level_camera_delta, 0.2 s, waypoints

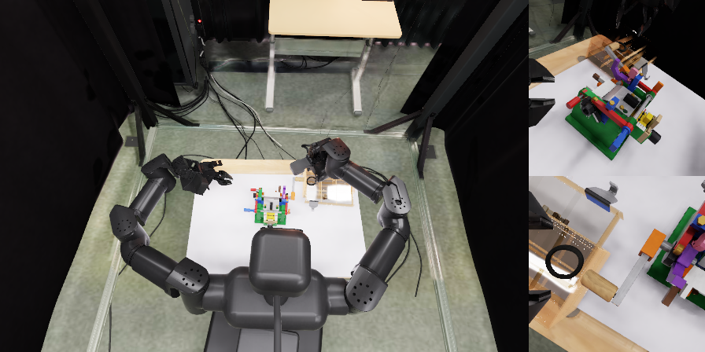R 231 1167 611, 0 100 0, -46 1 89, 57. L -141 1127 565, 81 59 2, -47 67 -57, 15. Camera 1337, 1 89 46, 100 -1 0

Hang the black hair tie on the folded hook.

R500525500501501500501 L499500500501502501499
